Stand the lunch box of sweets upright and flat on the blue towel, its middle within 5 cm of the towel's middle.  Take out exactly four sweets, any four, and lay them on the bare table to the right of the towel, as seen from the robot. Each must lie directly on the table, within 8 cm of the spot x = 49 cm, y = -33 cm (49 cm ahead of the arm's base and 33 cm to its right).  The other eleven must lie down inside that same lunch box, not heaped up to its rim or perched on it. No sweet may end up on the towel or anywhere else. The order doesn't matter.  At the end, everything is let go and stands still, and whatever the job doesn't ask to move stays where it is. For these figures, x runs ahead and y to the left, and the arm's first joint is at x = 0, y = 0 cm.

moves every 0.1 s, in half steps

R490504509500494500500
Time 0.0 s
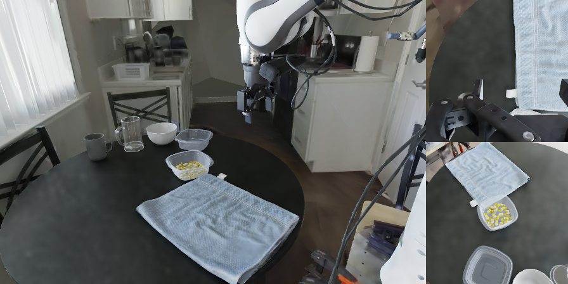C524 R533570440511598514426518435088e602465347

R478510517499488502500
R456518534499476502500
R437524550497466503500
R436524552497468503500
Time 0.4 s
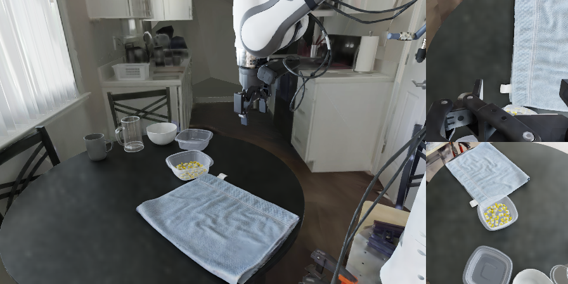C524 R529572443509598516433518428088e599465350

R429526560495464502500
R425528565495462502500
R428524562497464503500
R425526565497464503500
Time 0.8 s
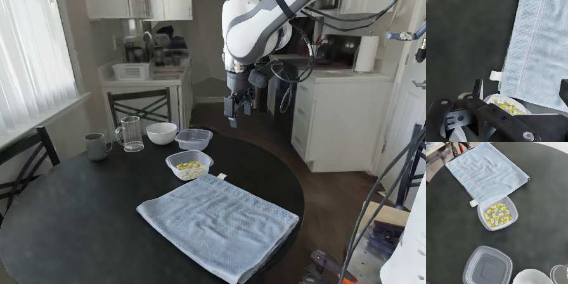C524 R519576450506599516447516417088e591467358

R422526566497462503500
R428524562495464502500
R425524565495464502460
R421526568494462504460
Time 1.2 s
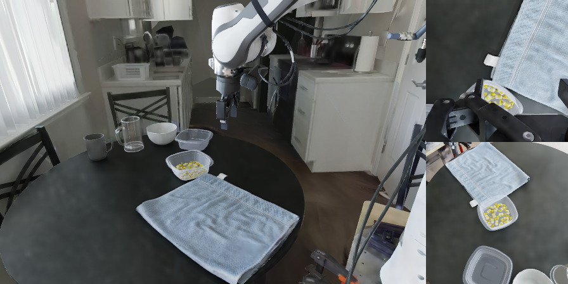C524 R510580457502599515463514408081e583470366

R425524563496464505460
R422526566497462503460
R421526568497460503460
R425524563496464505468
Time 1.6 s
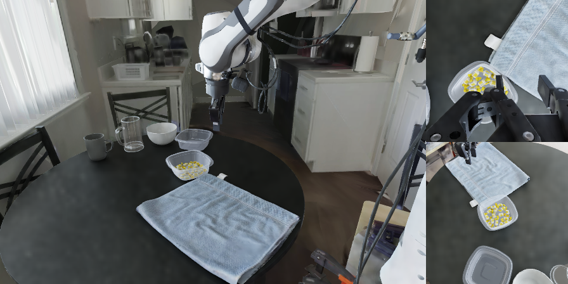C524 R501584465499599514481513403040e576476374

R422526566494464504478
R421526568494462504488
R426522561495464502500
R424524562493462502500
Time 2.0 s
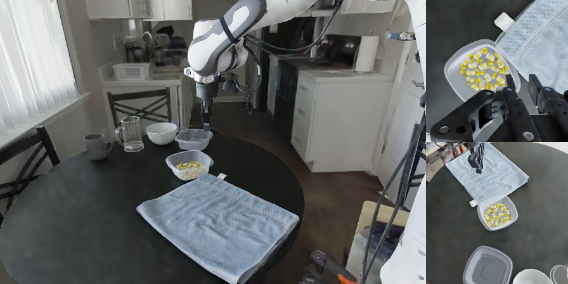C524 R491588473496599512499512401023e569483382

R421524563493460502500
R427522559493464502500
R424526562492460503500
R421528563490456503500
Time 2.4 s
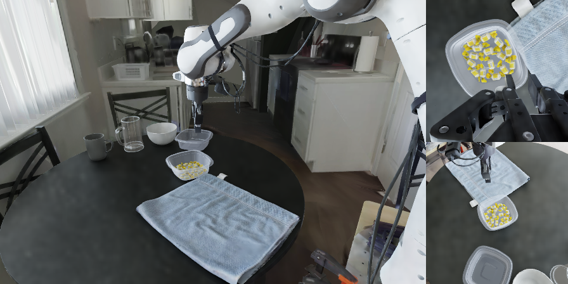C524 R482593480495599510518511402023e563492389

R437520550492466503500
R445522547492464503500
R450522540492460503500
R449538542493468502500
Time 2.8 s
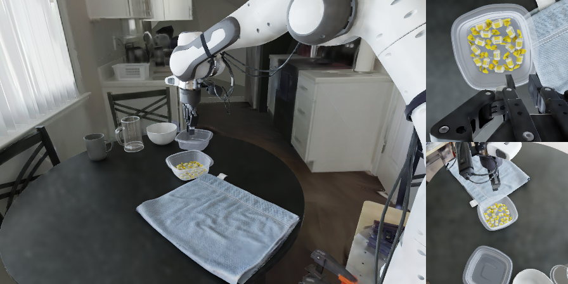C524 R475597485494600506536508407023e559502396

R445552545495480502500
R454548540497490503500
R463554533497494503500
R473552524
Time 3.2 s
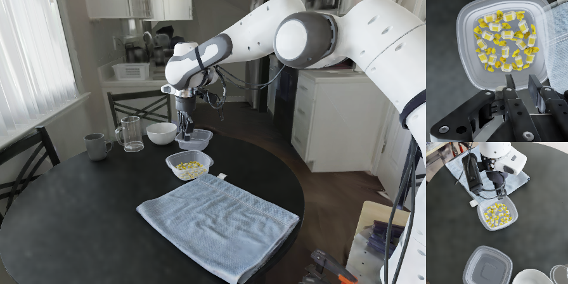C524 R470606489493600504540506409023e555513401

R479546520
R483538515
R486530514
R486522514
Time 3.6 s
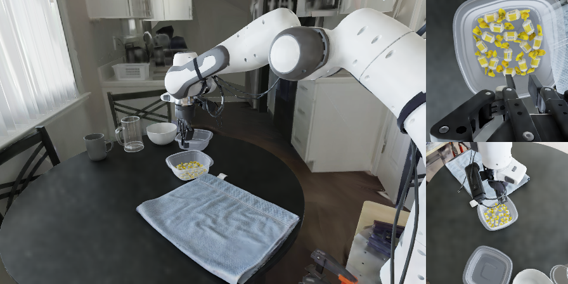C524 R469613490493600503540505409023e554519403

R487510512
R487506512
R487506510
R490510509
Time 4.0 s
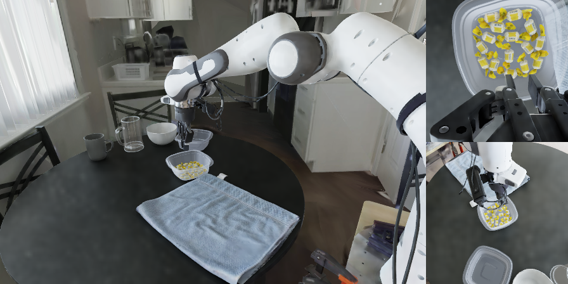C524 R469615490493600502540505409023e553522403

R490514509
R489514511
R489508511
R489502511
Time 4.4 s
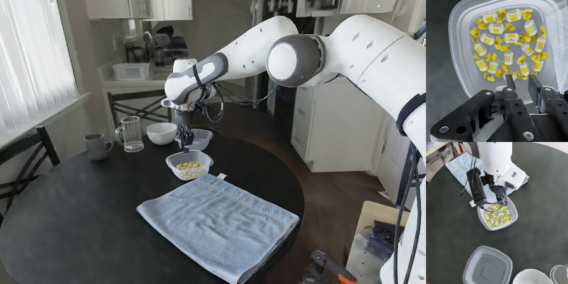C524 R469618490494600502540505409023e553523404

R489498511
R489494511
R489494511
R489494511
R489494511
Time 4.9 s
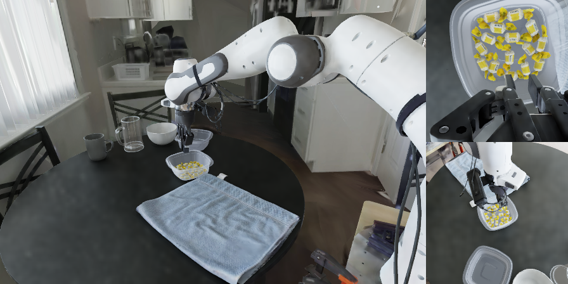C524 R469618490493600502541505409023e553523404

R490496509
R493498508
R493500506
R493498506
R493498506
R493498506
R495498507
R495498507
